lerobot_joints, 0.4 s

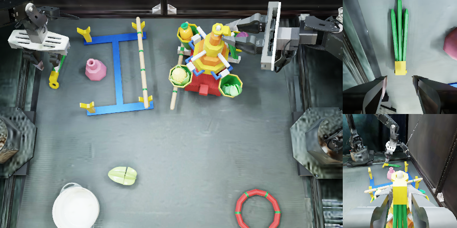R joints -59 -24 48 90 45 73, 213 -152 267, 18 94 -30, 98 -19 -1, 19. L joints 62 1 34 -5 69 -19, 211 332 70, -26 4 -96, -13 -99 0, 37. Camera -151 -21 908, 26 0 -97, 0 -100 0
{"right_j1.pos": -59.3, "right_j2.pos": -24.2, "right_j3.pos": 48.4, "right_j4.pos": 90.4, "right_j5.pos": 44.8, "right_j6.pos": 73.3, "right_grip.pos": 32, "left_j1.pos": 61.6, "left_j2.pos": 1.1, "left_j3.pos": 33.6, "left_j4.pos": -5.4, "left_j5.pos": 69.4, "left_j6.pos": -19.5, "left_grip.pos": 60}

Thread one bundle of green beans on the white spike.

{"right_j1.pos": -59.0, "right_j2.pos": -23.5, "right_j3.pos": 49.6, "right_j4.pos": 92.1, "right_j5.pos": 44.1, "right_j6.pos": 71.0, "right_grip.pos": 0, "left_j1.pos": 61.6, "left_j2.pos": 1.1, "left_j3.pos": 33.6, "left_j4.pos": -5.4, "left_j5.pos": 69.4, "left_j6.pos": -19.5, "left_grip.pos": 59}
